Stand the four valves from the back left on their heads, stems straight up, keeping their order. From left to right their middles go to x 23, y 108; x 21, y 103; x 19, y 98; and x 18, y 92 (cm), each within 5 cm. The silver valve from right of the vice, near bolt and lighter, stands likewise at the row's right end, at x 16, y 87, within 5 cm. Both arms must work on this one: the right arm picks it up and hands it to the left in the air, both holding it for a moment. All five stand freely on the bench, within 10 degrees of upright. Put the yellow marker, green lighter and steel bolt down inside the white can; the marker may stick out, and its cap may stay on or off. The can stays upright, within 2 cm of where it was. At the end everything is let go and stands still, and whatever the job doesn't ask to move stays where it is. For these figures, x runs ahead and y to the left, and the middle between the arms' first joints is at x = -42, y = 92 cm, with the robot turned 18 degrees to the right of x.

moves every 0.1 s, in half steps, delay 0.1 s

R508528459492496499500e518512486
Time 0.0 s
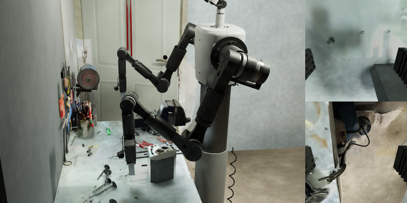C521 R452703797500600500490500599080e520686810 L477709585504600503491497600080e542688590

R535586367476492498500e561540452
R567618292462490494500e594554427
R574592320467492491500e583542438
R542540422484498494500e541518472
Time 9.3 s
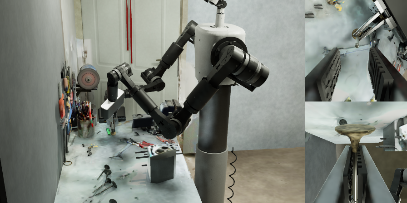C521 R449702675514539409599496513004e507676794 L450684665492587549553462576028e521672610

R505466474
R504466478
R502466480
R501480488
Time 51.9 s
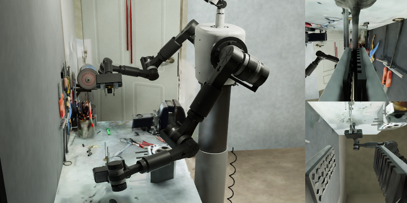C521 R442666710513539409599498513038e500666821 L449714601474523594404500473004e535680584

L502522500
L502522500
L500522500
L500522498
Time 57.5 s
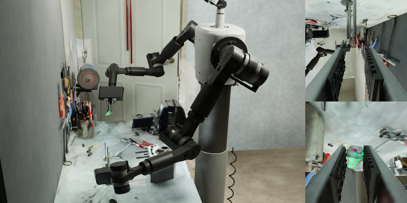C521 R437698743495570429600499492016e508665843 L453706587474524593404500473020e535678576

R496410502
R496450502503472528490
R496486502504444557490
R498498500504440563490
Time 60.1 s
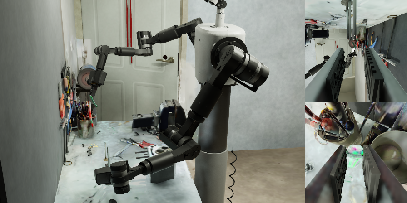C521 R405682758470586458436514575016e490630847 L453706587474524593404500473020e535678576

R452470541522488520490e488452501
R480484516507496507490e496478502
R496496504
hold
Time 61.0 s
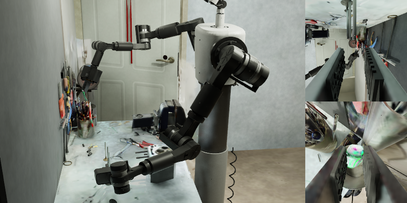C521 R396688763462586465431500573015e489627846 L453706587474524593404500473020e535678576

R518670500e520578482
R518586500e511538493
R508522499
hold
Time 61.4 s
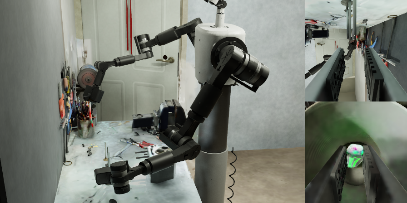C521 R399711764465587465431501573015e491637843 L453706587474524593404500473020e535678576

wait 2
R500506500
R500510498
R500506498500500500514
R502502500500500500514
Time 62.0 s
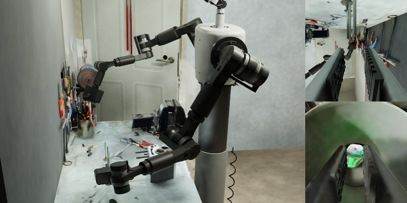C521 R399711763464587465431501573018e491637843 L453706587474524593404500473020e535678576

R502502500500500500510
hold
hold
hold
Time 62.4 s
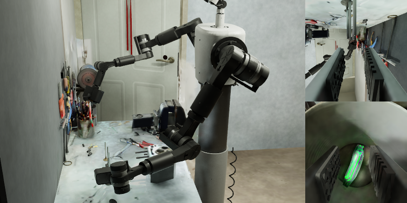C521 R399711763464587465431501573029e491637843 L453706587474524593404500473020e535678576

R500472500
R500444500
R508430501500494502492
R520426502500488502492
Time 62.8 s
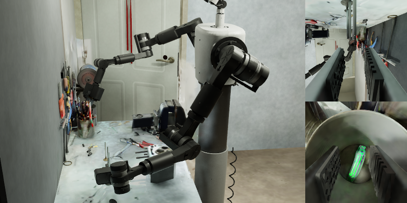C521 R400703763465587465430500571023e491634845 L453706587474524593404500473020e535678576

R536440504500478502500
R548452503500472500500
R550460505500474500500
R546462503500476502500
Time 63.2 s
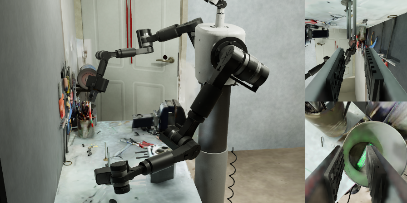C521 R410693763472587459418500557021e492630851 L453706587474524593404500473020e535678576

R526480505500486500500
R504496504
hold
hold
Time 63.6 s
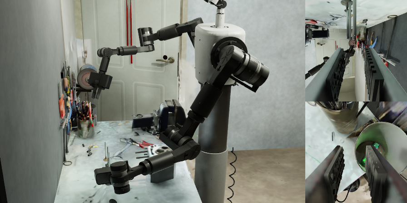C521 R413690763474587457414500551021e495628856 L453706587474524593404500473020e535678576

hold
R522520500502494502500e509502511
R582574500505476507500e532510539
R668632505505456507500e563516571
R752660509500444502500e585516591
R796644514494446495500e593506592
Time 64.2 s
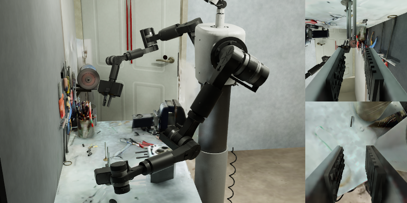C521 R444711761482585451403494524021e504630865 L453706587474524593404500473020e535678576

R778596512489458491500e581496574
R694552513491476489500e556492548
R579520512499492494500e522496518
R516504504
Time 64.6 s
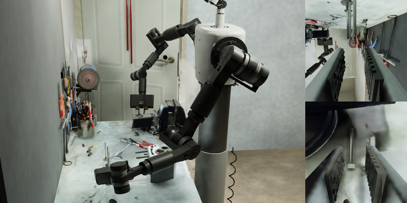C521 R484725763498583444400500504021e516630877 L453706587474524593404500473020e535678576

hold
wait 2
R500510498
R500520498500502500500
R500526498500504498500
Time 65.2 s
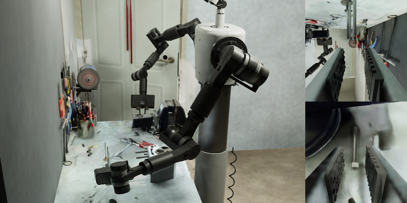C521 R484726763497583444400499505021e516631877 L453706587474524593404500473020e535678576

R502528496
R500526498
R502526498
R502518498
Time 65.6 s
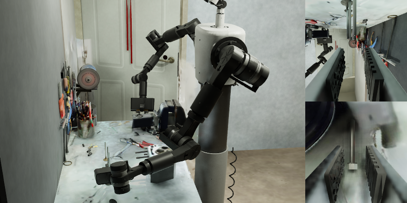C521 R483731763497583444400500506021e516633875 L453706587474524593404500473020e535678576

R502512500
R500506500500502500479
R502502500500502500479e494492499
R502500500500500500491e492492499
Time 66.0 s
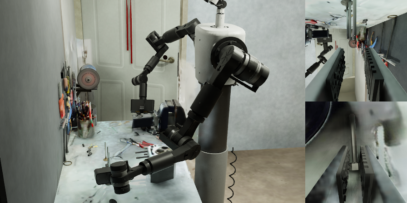C521 R483732762496582443400500507010e516634875 L453706587474524593404500473020e535678576

R500500502500500500491
R500502500500500500491
R485470513502502500491
R469436525502504498491
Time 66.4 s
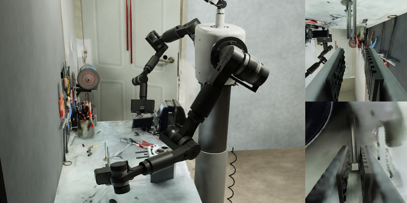C521 R484731763497583445400501507010e514631875 L453706587474524593404500473020e535678576

R448430519509518495491
R433440509515530493491
R430440501515528493491
R432442499515528491491
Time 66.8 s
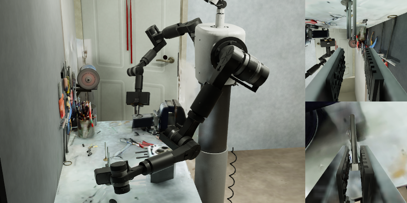C521 R473718767493588453404507526010e510624874 L453706587474524593404500473020e535678576

R432442497515530491491
R430442497515530493491
R430442499515530493491
R432442497513530491491e454460457
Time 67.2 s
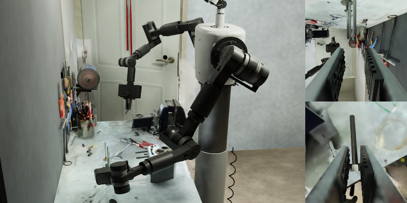C521 R459707768491594466413509549010e502618867 L453706587474524593404500473020e535678576

R432444495513530491491e454460453
R430442497515532491491
R432442497515530491491
R432442497515530491491
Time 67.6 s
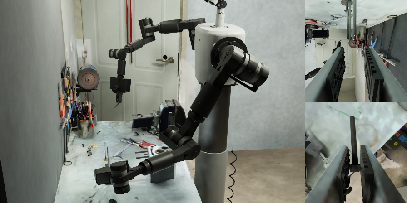C521 R445696769492598480428508569010e492611857 L453706587474524593404500473020e535678576

R432444495515530491491
R434444495515530491491
R461464492506518497491
R487488491
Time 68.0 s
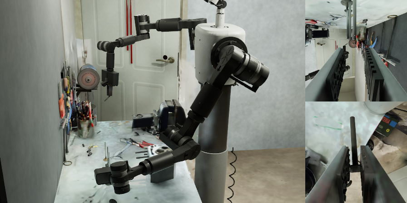C521 R432686768494599490443505582010e486606847 L453706587474524593404500473020e535678576

hold
hold
hold
R484496498502500502491e495504491
R446488493503502506491e487514471
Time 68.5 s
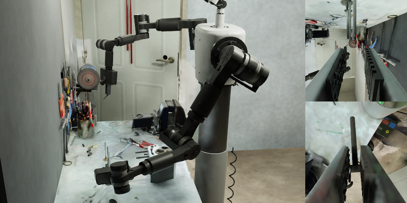C521 R431685769494599490444504583010e484606844 L453706587474524593404500473020e535678576

R405478482503506510491e477528445
R386478479503510510491e471542425
R389488481503514506491e471550409
R415506487502518496491e476552403
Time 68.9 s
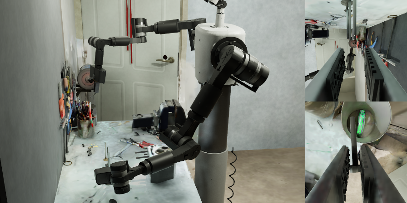C521 R408681767485599496450496586010e480613831 L453706587474524593404500473020e535678576

R448530493503518486491e482552400
R483548490502516480491e489546408
R507548489500510480491e495534431
R513534489500506484491e498522456
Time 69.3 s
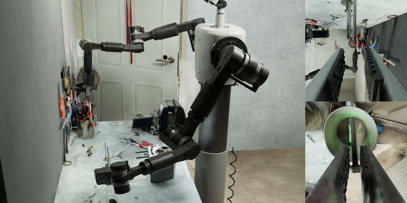C521 R402689768497600500459499591010e477621816 L453706587474524593404500473020e535678576

R507514491499502494491e500508480
R503504494
hold
hold
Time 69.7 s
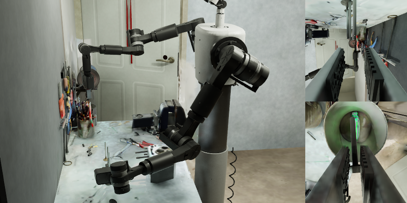C521 R403691767500600500460500592010e477624811 L453706587474524593404500473020e535678576

hold
R496550498e503520488
R498646500e513558473
R512670501e517568472
R516590502e510536485
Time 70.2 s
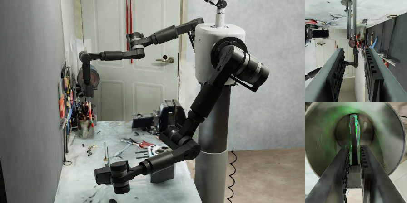C521 R403714767500600500460500592010e478629809 L453706587474524593404500473020e535678576

R510524501
hold
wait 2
R504506502
R506510503
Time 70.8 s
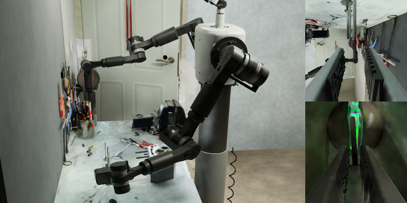C521 R404716767500600499460501592010e479634808 L453706587474524593404500473020e535678576

R506512505
R508512505
R504508502500500500514
R502504502500500500509
